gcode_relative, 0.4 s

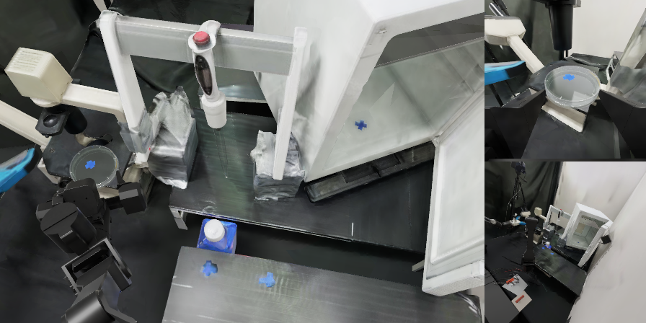R 387 365 66, 83 45 -33, 47 -88 -1, 84. Camera 146 10 757, 45 10 -89, 23 -97 1

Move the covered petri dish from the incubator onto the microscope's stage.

G91 G1 X32.0 Y19.8 Z-8.6 A0.0 B-0.3 C-2.0 S79.7
